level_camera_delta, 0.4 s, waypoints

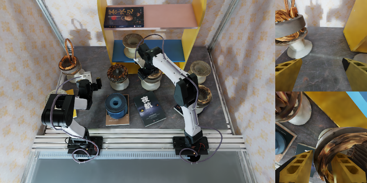R 37 814 567, -15 98 17, 76 0 65, 38. L -327 860 568, -15 38 91, 99 1 15, 93. Camera 949, -1 87 48, 100 1 0

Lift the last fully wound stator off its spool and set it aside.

R500490499500501500462 L500500500500500500500
